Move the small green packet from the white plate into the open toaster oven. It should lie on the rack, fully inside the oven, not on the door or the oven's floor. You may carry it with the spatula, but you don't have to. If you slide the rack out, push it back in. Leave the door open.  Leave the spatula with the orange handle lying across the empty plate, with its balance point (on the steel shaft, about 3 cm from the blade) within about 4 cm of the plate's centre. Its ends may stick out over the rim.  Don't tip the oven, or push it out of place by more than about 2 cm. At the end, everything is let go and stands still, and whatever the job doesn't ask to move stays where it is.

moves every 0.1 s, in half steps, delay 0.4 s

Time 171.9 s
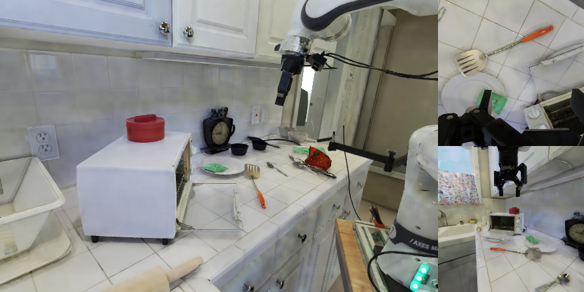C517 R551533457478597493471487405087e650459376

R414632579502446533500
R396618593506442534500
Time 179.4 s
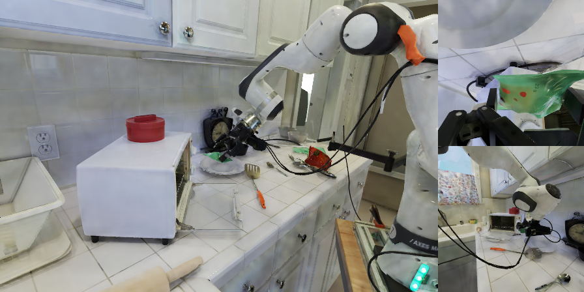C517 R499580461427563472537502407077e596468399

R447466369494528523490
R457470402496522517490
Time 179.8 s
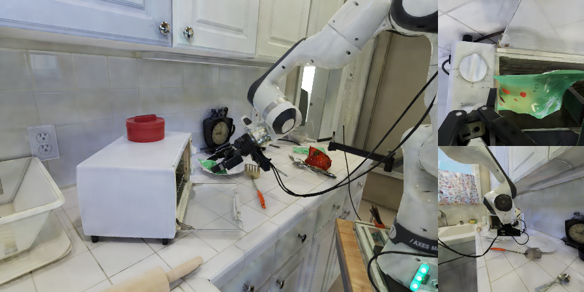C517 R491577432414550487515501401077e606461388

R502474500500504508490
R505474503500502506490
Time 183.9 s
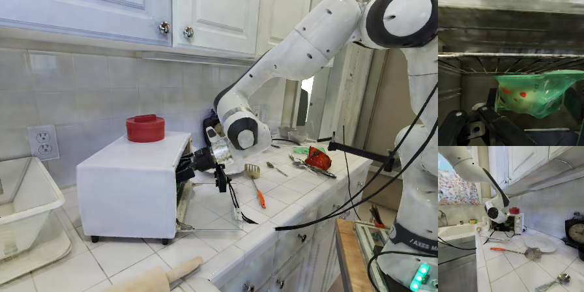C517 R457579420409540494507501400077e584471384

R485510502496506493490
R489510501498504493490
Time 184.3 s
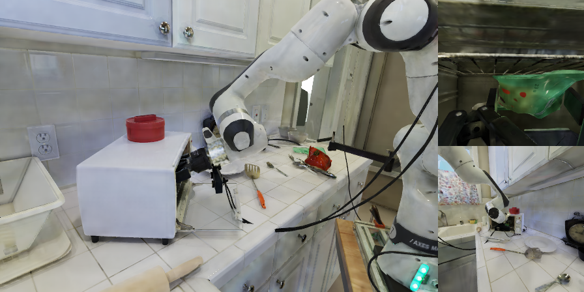C517 R454580419409540494508502400077e582472383

R500506500497504495490
R500504500497504495514
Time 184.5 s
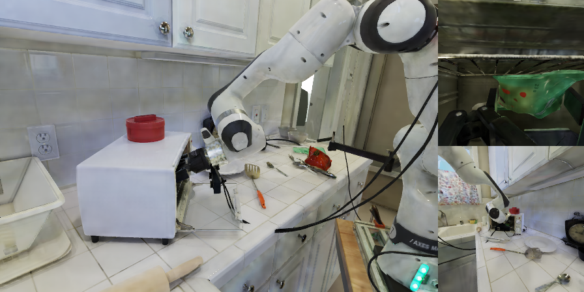C517 R453580419409540494507502400077e581473383

R500504500497504495511
R500502500497504495511
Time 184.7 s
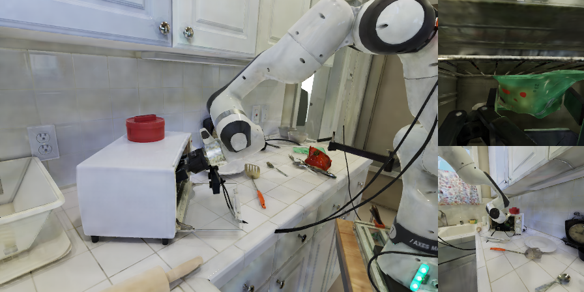C517 R453580419409540494508502400077e581473383

R500502502499502498505
hold
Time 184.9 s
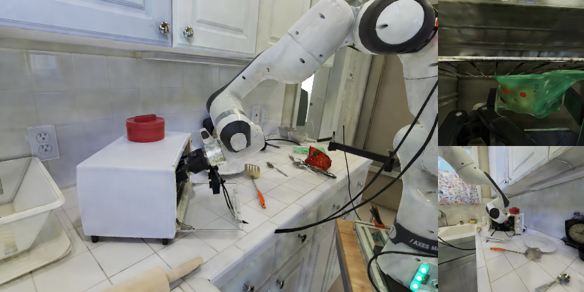C517 R453581419409541494507501400077e581473382

hold
hold
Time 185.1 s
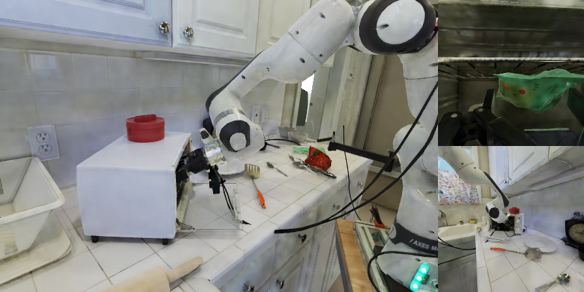C517 R453581419410542495506500400088e581473382

hold
hold
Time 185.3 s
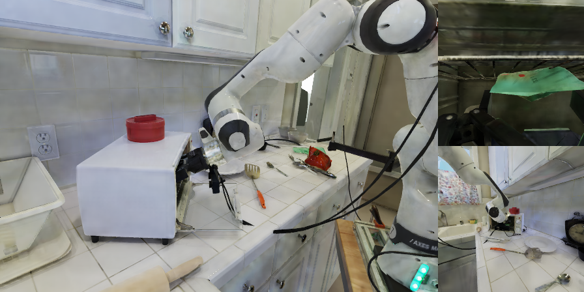C517 R453581419410543495505500400087e581473382

hold
hold
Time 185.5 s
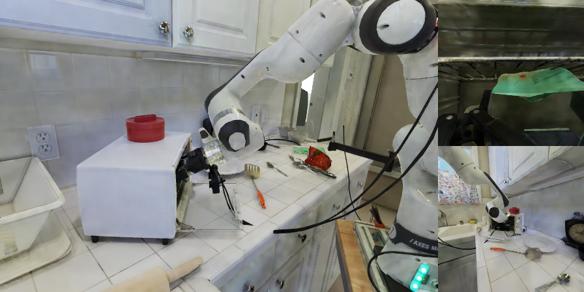C517 R453581419410543495505500400087e581473382

hold
hold
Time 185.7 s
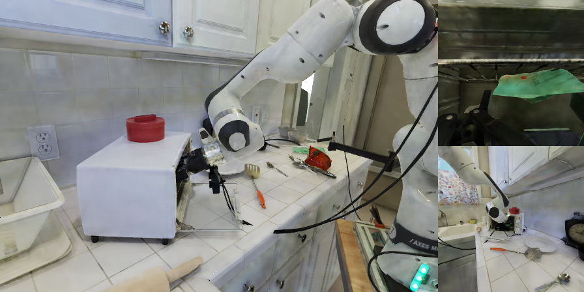C517 R453581419410543495505500400087e581473382

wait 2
R523488500
R548478500
R582466502
R611454502
R639448498
R654444494
R669450494501496496495
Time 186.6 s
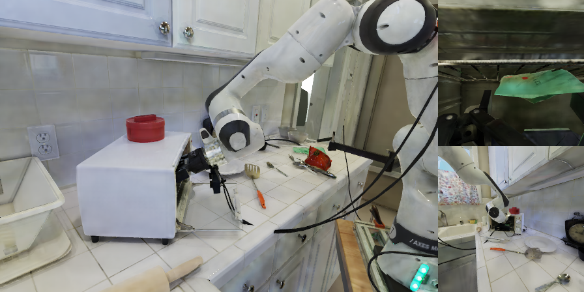C517 R455581420410543496504500400087e582472382

R680456492501494488495
R687468496502494468485
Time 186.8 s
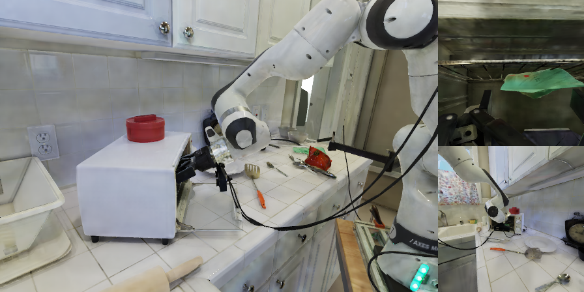C517 R462579422410544497503499400087e587469383

R690476499502496451489
R672482499499500446480
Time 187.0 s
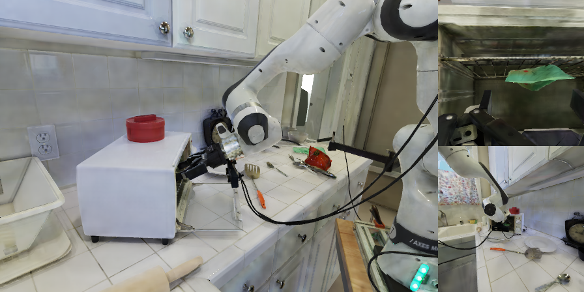C517 R472577423411545497503499400086e595465383

R630480494500502459488
R608488489499504465489
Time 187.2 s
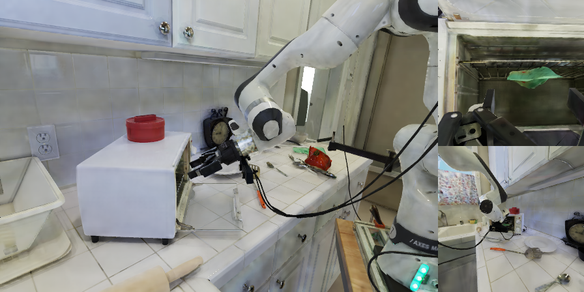C517 R484576424415552497504500400079e604461384

R595498485498504467500
R606506490493518461492
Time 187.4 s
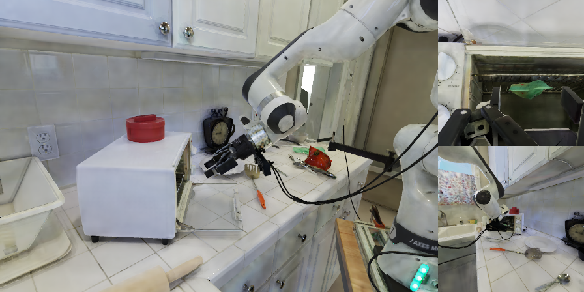C517 R497576427424565497505500400069e614459384

R617508495489532456492
R610508499485552461493
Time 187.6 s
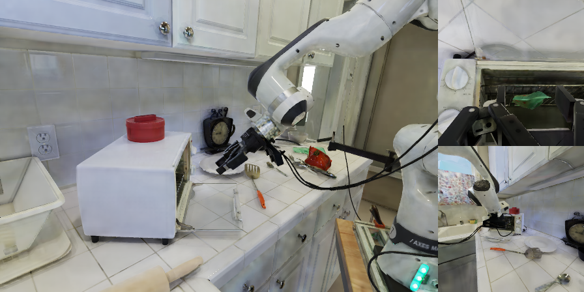C517 R504574427430572498503500400059e621457384

R604508504482566464500e561498425
R596512504479578468500e544500418
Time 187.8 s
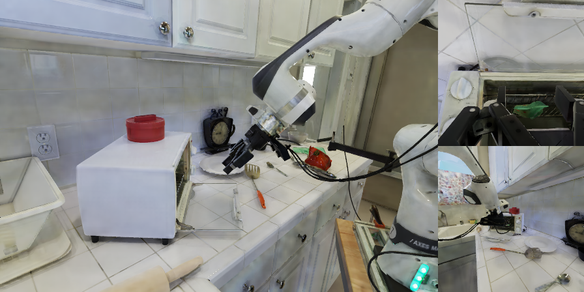C517 R510575428438578498502499400056e625457383

R590514502476584471500e530502417
R586518501476588473500e519504416
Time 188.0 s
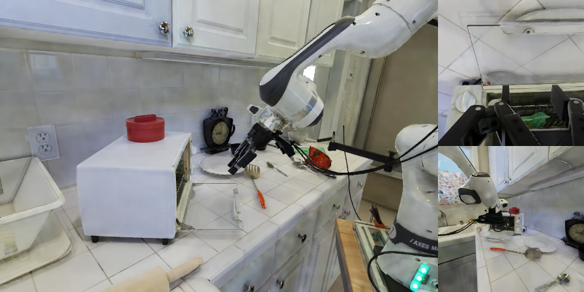C517 R514575428445583500494496400050e628457381

R582518502475588475500
R579518506477584476494
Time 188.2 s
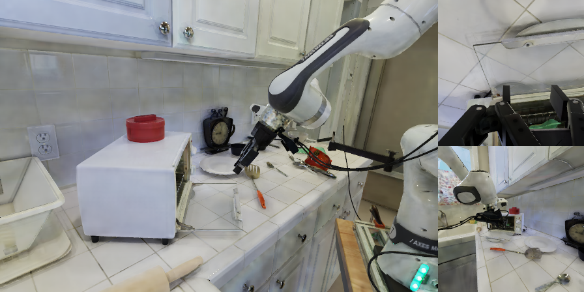C517 R519575429451587505479494402049e630456378

R575516505479580476494
R573514506479576476493
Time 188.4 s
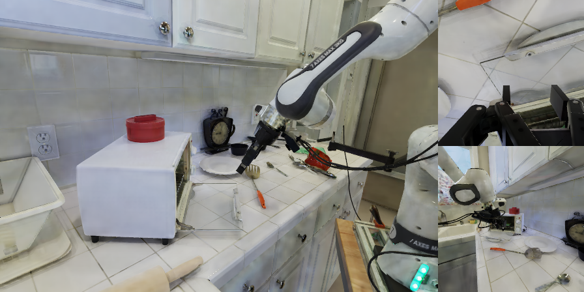C517 R523576429457590509459490409049e631456373

R568512507481574477500
R564508508481574477500
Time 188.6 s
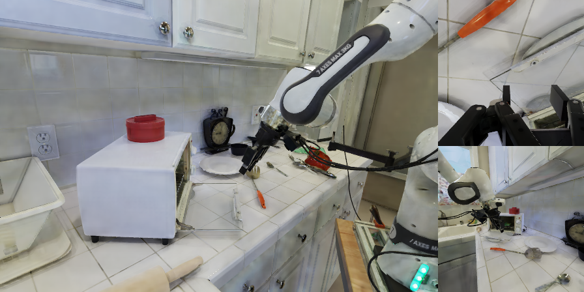C517 R526578430464593512440487421047e631457369

R562508510481574477500
R557518512480570474500
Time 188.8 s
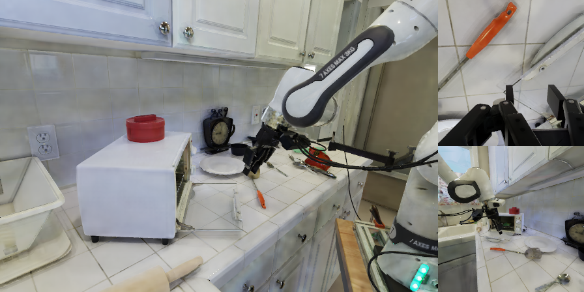C517 R530579430471595513425486436042e630457366

R552530515480568472500
R540544521480554472500
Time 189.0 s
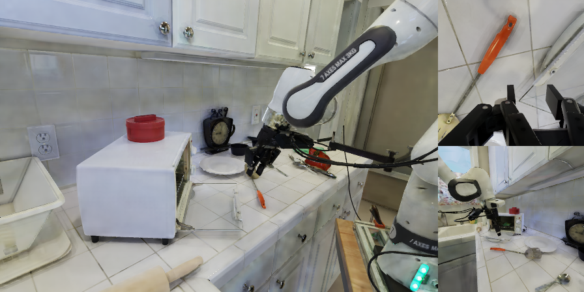C517 R534580431477597513414486452040e629457364

R528558522482542475500
R517550515484526481500
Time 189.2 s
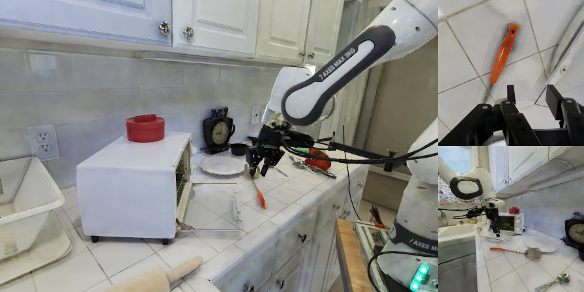C517 R537581432484598511406488469040e627457363

R511536507487514486500
R510520501492506490500
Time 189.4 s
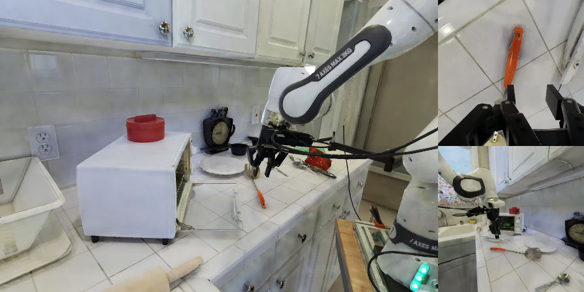C517 R540582433491599510401492485040e625457364

R513510497496502491500
R516504494496502491500
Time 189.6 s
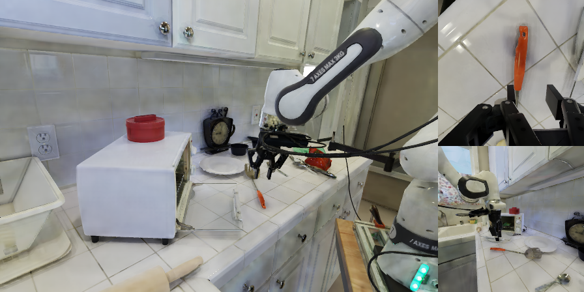C517 R540586435495600507400496493040e622457368

R518504494498500491500
R515502498498500493500
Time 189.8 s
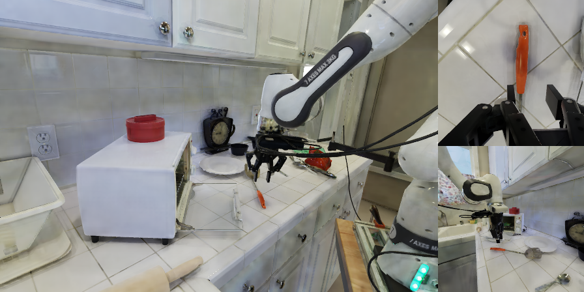C517 R540588436496600505400496496040e620457371

R513502499
R508500500
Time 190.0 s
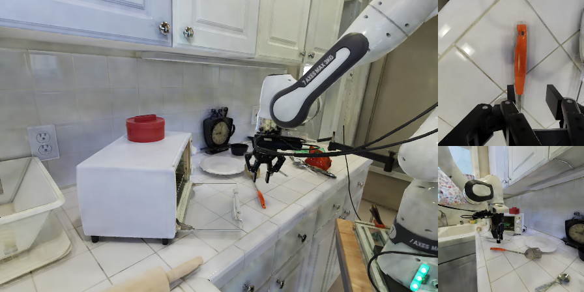C517 R540588435497600504400497496040e619457372

hold
hold
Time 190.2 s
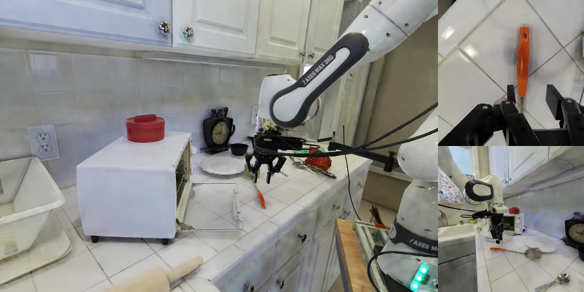C517 R541589435499600504400499496040e619457372

hold
hold
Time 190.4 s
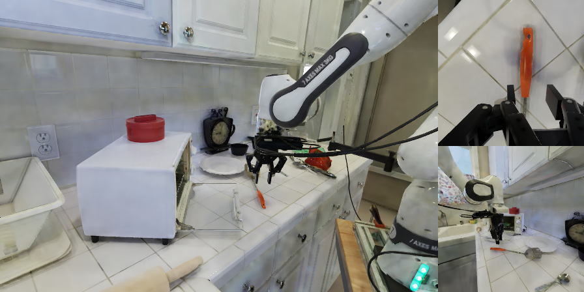C517 R542589435500600503400500496040e619457372

R497522503502502500500
R496542507
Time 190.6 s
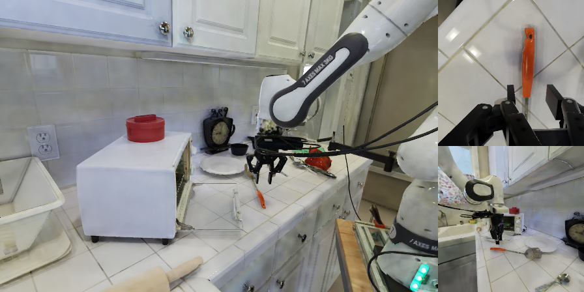C517 R542589435500600503400500496040e619457372

R494546509
R490556508499504504500
R488556507
R486554505
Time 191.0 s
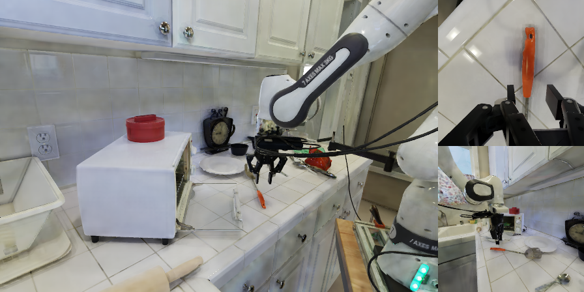C517 R542590435501600504400501496040e619457373

R487548503
R487538501
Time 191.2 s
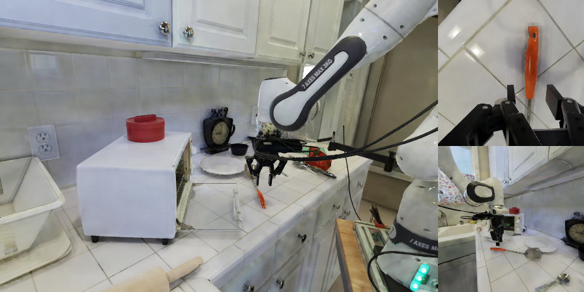C517 R542592436502600504400502497040e617457375

R487532501
R487528501
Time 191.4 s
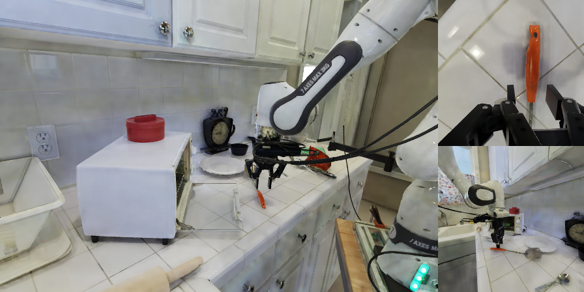C517 R542596436502600503400502498040e616458379

R487528501
R488530499
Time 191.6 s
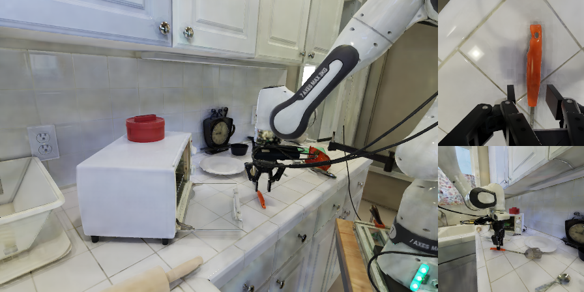C517 R542598437502600503400502498040e615458381

R490530499
R490526499
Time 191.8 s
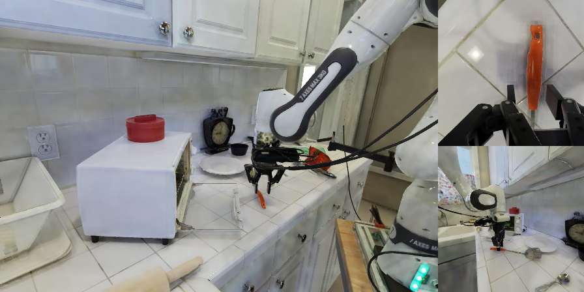C517 R542599437502600503400502498040e615458383

R490520499
R490516499
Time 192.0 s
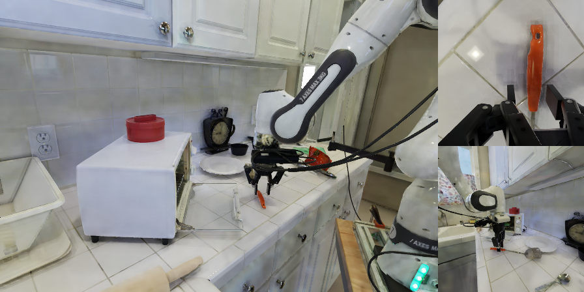C517 R542601437502600503400502498040e614458384

R490512499
R490510499501502504460
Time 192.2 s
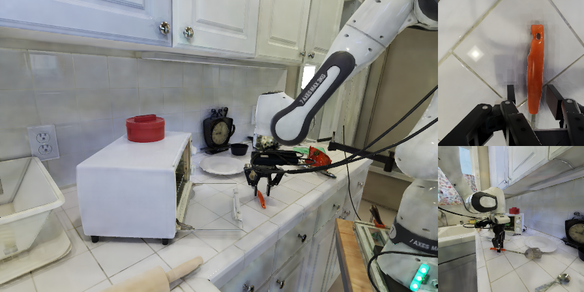C517 R542602437502600503400502498040e614459386

R492510498501502504460
R497508497500500502463
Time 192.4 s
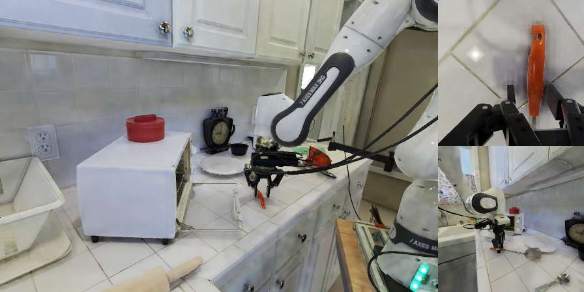C517 R542603437502600503400502498040e613459386

R500506498500500502473
R502502499500500500483
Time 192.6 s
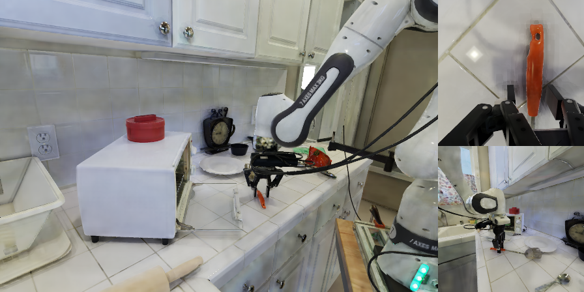C517 R541603437501600503400501498037e613459387

R503502497500500500485
R503502497500500500485
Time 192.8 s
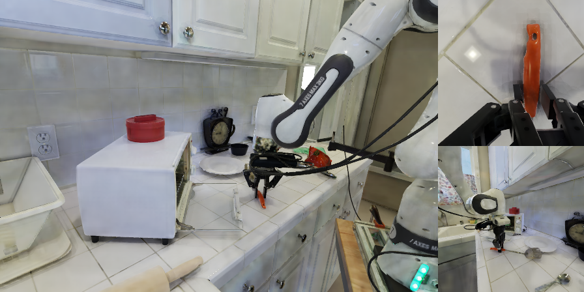C517 R540603437500600503400500499017e613459388

R503502497500500500485
R503502497
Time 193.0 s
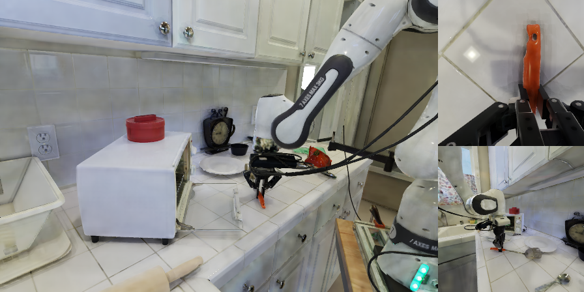C517 R540603437500600503400500499015e613459388

R503502497
R503502497
R503502497
R503502497
R503502497
R503502497
R503502497
R503502497
R503502497
R503502497
R503502497
R503482497
R503460497
R496428507500496500490
R492398516498492500490
R472402555495476497490
R451418587493464496490
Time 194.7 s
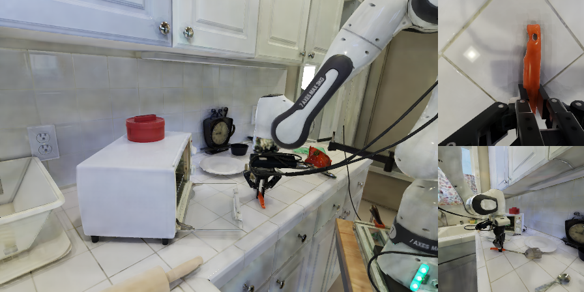C517 R540603437500600503400500499015e613459387

R434446613487454495490
R424474629483448494490
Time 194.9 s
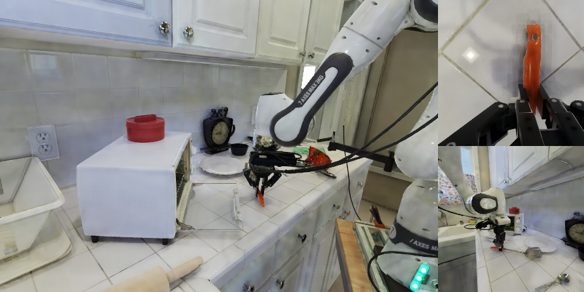C517 R540600438499600503400499499015e614459385

R420498636479448493490
R418514636479450495490
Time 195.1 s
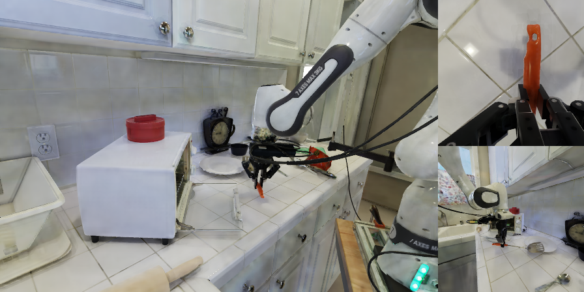C517 R537592443499600504400499492015e615458384

R431532608481462495490
R444542581485472496490
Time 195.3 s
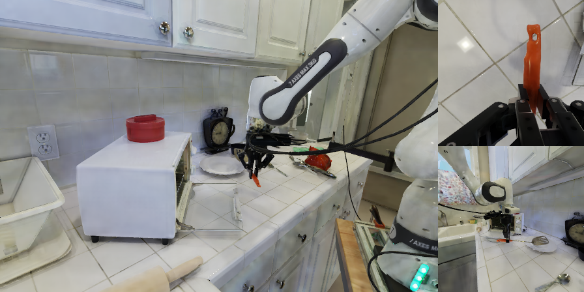C517 R533588452500600503402501480015e613460390

R463540546489482495490
R475532525493488496490
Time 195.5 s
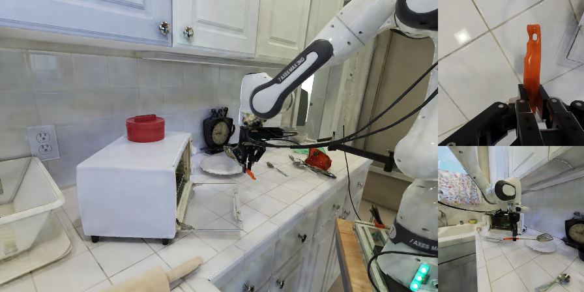C517 R528589462501600500405501468015e610463401

R485510511495490495490
R491494504497492495490
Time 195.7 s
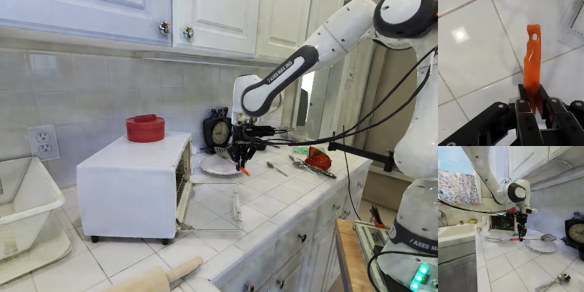C517 R523593469501600496408499461015e607468410

R495490503499492496490
R500490502499494496490
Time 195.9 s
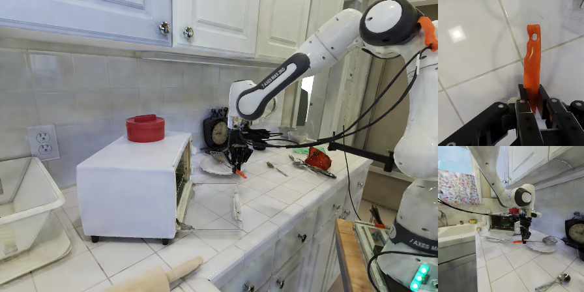C517 R521598472501600494409498460015e605471415

R500490502497494495490
R500490502497494495490
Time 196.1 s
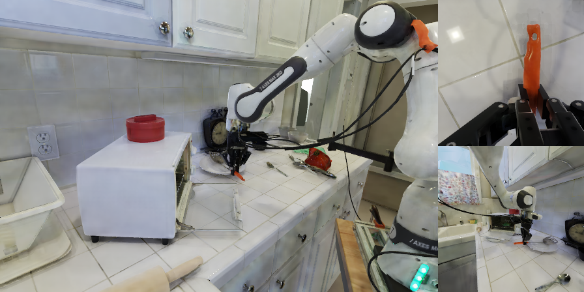C517 R520598472501600494409498459015e605472417

R500492500499496496490
R498492500
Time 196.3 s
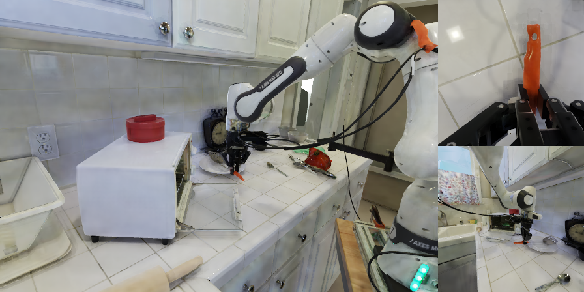C517 R520598472501600494409498459015e605472417

R499494498
R500496498
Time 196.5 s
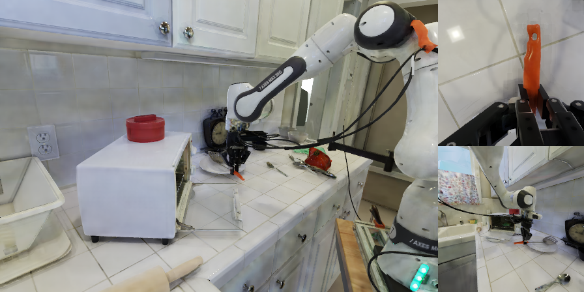C517 R520598472502600493409499458015e604473417

hold
hold
